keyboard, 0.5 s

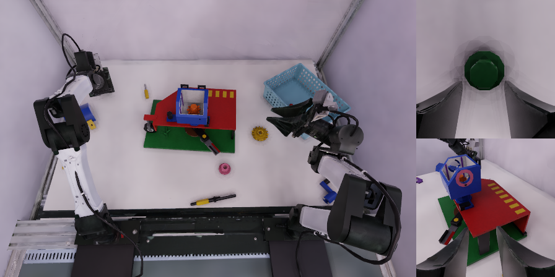R 206 586 393, -87 -13 48, 49 -1 87, 33. L -446 812 663, -20 76 62, 96 1 29, 48. Camera 837, 1 88 47, 100 -1 0

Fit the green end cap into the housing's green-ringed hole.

R> x1 L> f1 s1 x1
